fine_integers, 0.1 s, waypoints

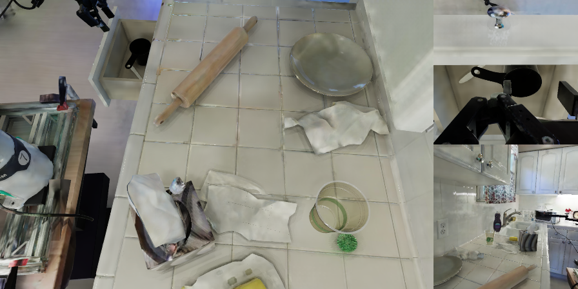R 209 461 -21, 34 -3 -94, 14 99 1, 57. Camera 508 -305 595, 3 45 -89, 100 -6 0
20875,46075,-2075,1959,27841,-136,5747

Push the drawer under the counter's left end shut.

16271,43866,-2363,1874,27866,-320,8256
